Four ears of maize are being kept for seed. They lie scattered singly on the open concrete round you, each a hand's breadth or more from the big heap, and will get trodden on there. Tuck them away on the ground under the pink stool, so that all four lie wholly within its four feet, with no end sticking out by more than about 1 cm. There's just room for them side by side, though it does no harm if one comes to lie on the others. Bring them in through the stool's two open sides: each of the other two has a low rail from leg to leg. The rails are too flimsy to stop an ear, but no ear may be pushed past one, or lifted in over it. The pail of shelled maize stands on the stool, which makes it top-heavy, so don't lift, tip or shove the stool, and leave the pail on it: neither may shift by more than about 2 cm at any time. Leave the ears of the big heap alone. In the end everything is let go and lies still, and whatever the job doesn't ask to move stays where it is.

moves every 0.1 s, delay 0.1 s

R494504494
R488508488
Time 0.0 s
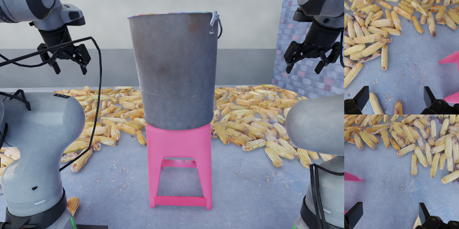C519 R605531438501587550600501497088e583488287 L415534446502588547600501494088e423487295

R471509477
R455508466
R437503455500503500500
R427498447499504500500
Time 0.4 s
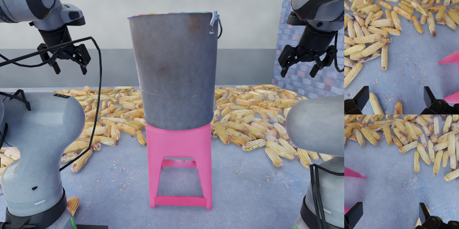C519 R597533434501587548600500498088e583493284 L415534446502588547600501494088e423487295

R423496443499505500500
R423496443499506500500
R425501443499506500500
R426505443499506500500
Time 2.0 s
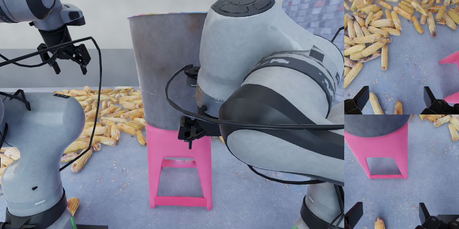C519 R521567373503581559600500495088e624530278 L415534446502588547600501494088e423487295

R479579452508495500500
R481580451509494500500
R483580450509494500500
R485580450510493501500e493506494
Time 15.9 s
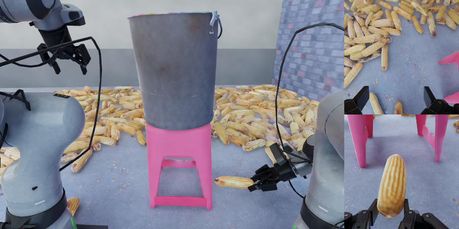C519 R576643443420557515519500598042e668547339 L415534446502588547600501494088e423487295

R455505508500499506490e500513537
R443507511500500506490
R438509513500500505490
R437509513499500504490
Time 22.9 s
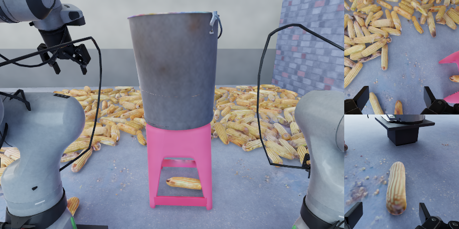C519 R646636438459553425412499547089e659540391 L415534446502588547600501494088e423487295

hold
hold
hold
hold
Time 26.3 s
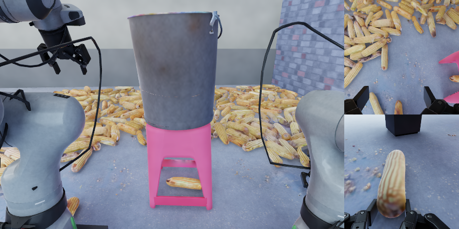C519 R642651431461553425411500546046e660546388 L415534446502588547600501494088e423487295

R501498500500499500460
R501498500
R501498500
R501498500
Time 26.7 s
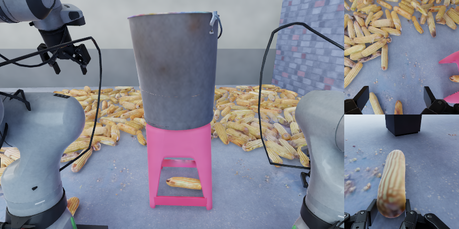C519 R641651431461553425411500546046e660545388 L415534446502588547600501494088e423487295

R501498500
R501498500
R501498500
R500498500
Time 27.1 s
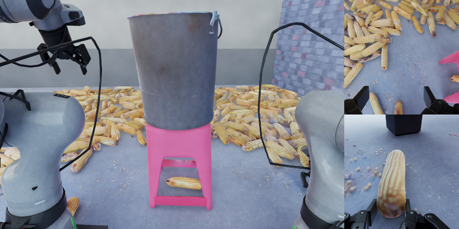C519 R642651431461553425411500546046e659544389 L415534446502588547600501494088e423487295

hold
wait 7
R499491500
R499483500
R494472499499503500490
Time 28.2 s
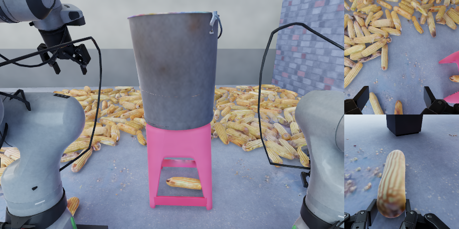C519 R642650431461553425411499545046e660544388 L415534446502588547600501494088e423487295

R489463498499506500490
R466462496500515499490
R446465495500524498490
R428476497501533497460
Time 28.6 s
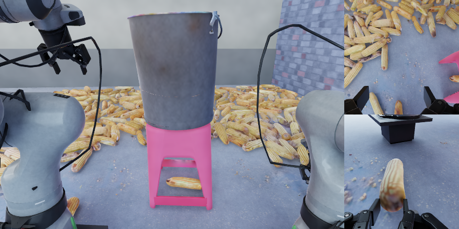C519 R636641433456552427414498551037e661539385 L415534446502588547600501494088e423487295

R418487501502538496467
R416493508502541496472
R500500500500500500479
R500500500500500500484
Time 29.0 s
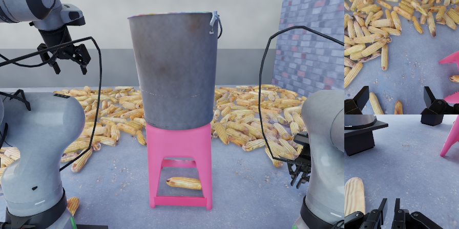C519 R616636434436554445434499575012e666536373 L415534446502588547600501494088e423487295

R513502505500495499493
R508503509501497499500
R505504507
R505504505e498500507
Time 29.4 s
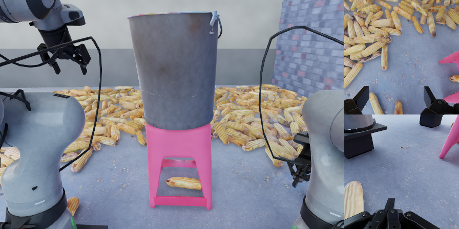C519 R616635434437553444433499575001e666536371 L415534446502588547600501494088e423487295

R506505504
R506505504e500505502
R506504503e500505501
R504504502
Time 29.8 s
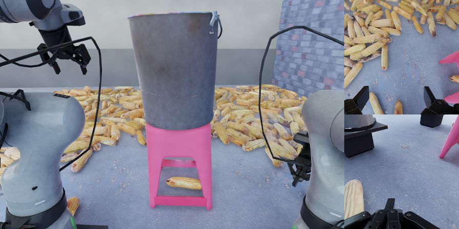C519 R617635434437553444433499574001e666536372 L415534446502588547600501494088e423487295

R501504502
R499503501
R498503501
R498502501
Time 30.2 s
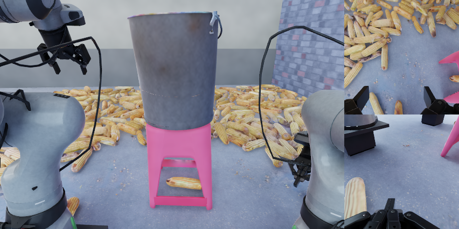C519 R618636435438554443432499573001e666536373 L415534446502588547600501494088e423487295

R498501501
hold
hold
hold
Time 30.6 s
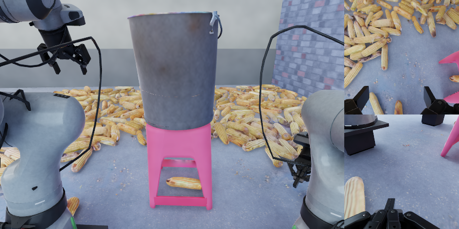C519 R617637435438554443432499573001e666537373 L415534446502588547600501494088e423487295

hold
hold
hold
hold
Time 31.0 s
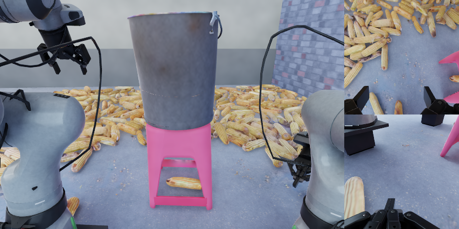C519 R617637435438554443432499573001e666537373 L415534446502588547600501494088e423487295

hold
hold
R507494499500498499540
R513489500500495499540
R532483497499487500540
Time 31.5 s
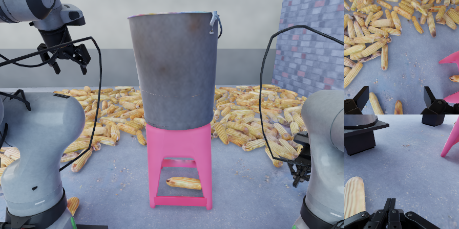C519 R618636435438554443431499573007e666537373 L415534446502588547600501494088e423487295

R548479493499479500540
R554494499499475500540
R553508508500474500540
R539516515500478499540
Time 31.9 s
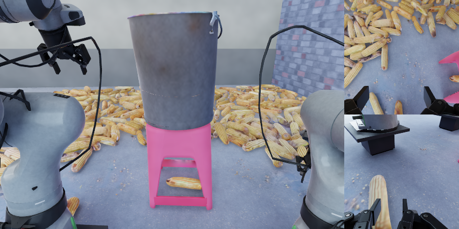C519 R630632432448553433420499561043e665536377 L415534446502588547600501494088e423487295

R527519518499483499540
R515514514499489500533
R509509510500494501524
R506504506500497501516
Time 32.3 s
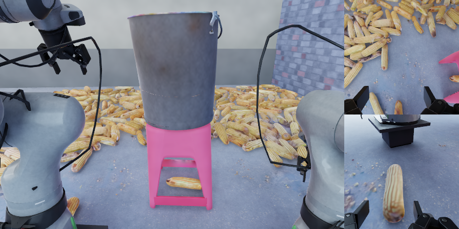C519 R637636435461553425412501547078e661538387 L415534446502588547600501494088e423487295

R506502504501498501507
R506501503
R505501503
R504501503
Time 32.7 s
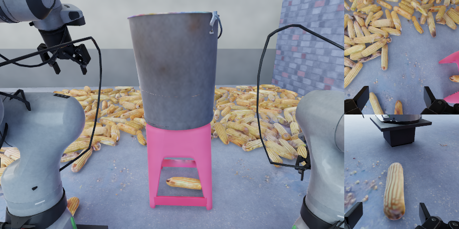C519 R638637435461553425411500546089e660539388 L415534446502588547600501494088e423487295

R502500503
R501500502
hold
hold
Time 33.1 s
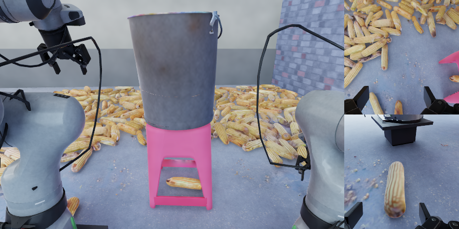C519 R638638436461553425411500545089e659539389 L415534446502588547600501494088e423487295

R502498500
R502498499
R501498499
hold
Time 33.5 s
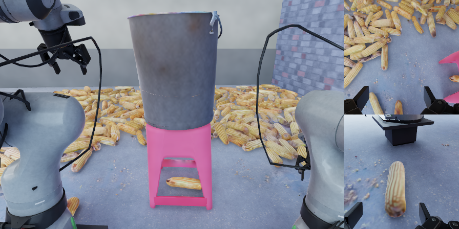C519 R639637436462553424411500545089e659538389 L415534446502588547600501494088e423487295

hold
R498500499
R497500499
R497500499
R497500499
R497500500
hold
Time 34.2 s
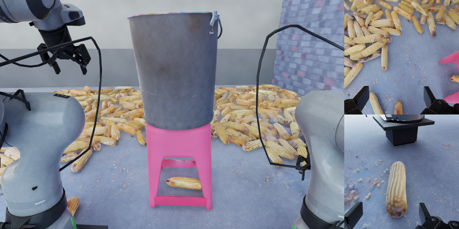C519 R639637436463553424410501545089e659538389 L415534446502588547600501494088e423487295

hold
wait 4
R499507497
R497515495499499500500
R495524490
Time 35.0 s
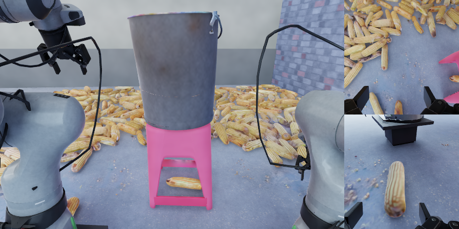C519 R639638436462554425411500545089e659538389 L415534446502588547600501494088e423487295

R493530487500498500500
R492531487
R492529488
R494524489
